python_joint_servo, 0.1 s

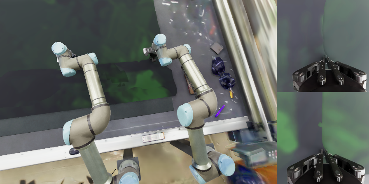R joints 101 -24 32 -104 -91 102, 858 -2 25, 10 1 -99, 99 0 10, 9. L joints 101 -24 32 -104 -91 102, 858 609 23, 10 0 -99, 99 1 10, 9. Camera 372 266 1057, 19 -11 -98, -14 -99 8
right.servo_j([1.766, -0.411, 0.561, -1.823, -1.593, 1.780])
right.gripper.move(0.009)
left.servo_j([1.767, -0.411, 0.559, -1.818, -1.597, 1.773])
left.gripper.move(0.009)

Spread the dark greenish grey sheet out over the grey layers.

right.servo_j([1.770, -0.481, 0.629, -1.863, -1.606, 1.783])
right.gripper.move(0.000)
left.servo_j([1.769, -0.477, 0.621, -1.853, -1.602, 1.783])
left.gripper.move(0.000)
